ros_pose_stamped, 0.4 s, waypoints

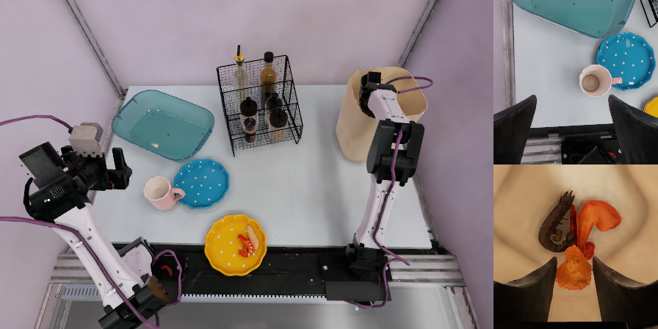R 444 -395 60, 21 -28 -94, -63 -77 9, 42. L 186 354 290, 81 -7 -58, -8 -100 1, 86. Camera -198 -23 943, 52 4 -86, 1 -100 -4
right_pose: {position: {x: 0.4444, y: -0.3949, z: 0.0597}, orientation: {x: 0.929, y: -0.324, z: 0.147, w: 0.100}}
right_gripper: {position: 0.0419}
left_pose: {position: {x: 0.1856, y: 0.3540, z: 0.2898}, orientation: {x: 0.888, y: -0.033, z: 0.459, w: 0.020}}
left_gripper: {position: 0.0856}

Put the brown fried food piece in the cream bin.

right_pose: {position: {x: 0.4433, y: -0.4039, z: 0.0597}, orientation: {x: 0.923, y: -0.339, z: 0.149, w: 0.103}}
right_gripper: {position: 0.0000}
left_pose: {position: {x: 0.1854, y: 0.3537, z: 0.2898}, orientation: {x: 0.886, y: -0.033, z: 0.463, w: 0.019}}
